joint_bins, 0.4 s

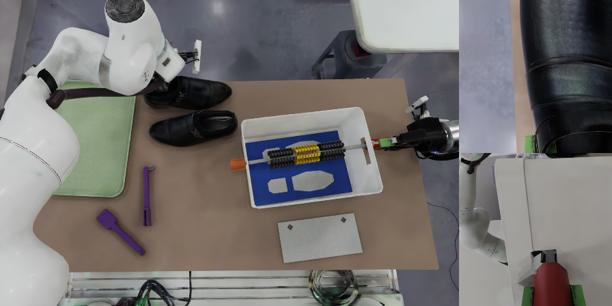R joints -44 41 15 -104 54 74 -54, 503 -426 99, -10 100 1, 0 1 -100, 29. L joints -16 35 -3 -80 6 123 65, 716 186 89, 12 3 -99, -99 -10 -13, 4. Camera 305 3 847, 23 -1 -97, -2 -100 0

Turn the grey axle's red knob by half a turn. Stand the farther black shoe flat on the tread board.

128 128 128 128 128 128 128 0 121 118 128 133 128 113 122 0
